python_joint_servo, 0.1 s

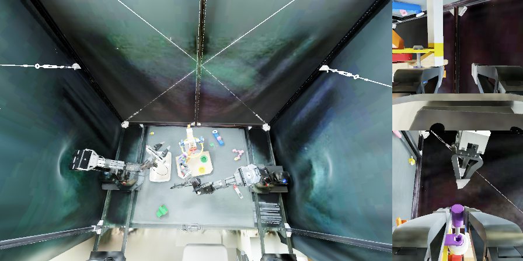R joints 14 32 4 74 -71 -140, 66 105 199, 78 63 1, 0 -1 100, 13. L joints 1 -27 68 106 52 47, 176 197 205, 78 -59 -23, 60 80 -1, 38. Camera -218 19 1240, 44 -2 -90, 1 -100 2
right.servo_j([0.236, 0.553, 0.066, 1.298, -1.239, -2.449])
right.gripper.move(0.013)
left.servo_j([0.016, -0.470, 1.195, 1.853, 0.911, 0.823])
left.gripper.move(0.038)

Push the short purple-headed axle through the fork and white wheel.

right.servo_j([0.231, 0.545, 0.092, 1.291, -1.235, -2.446])
right.gripper.move(0.000)
left.gripper.move(0.039)
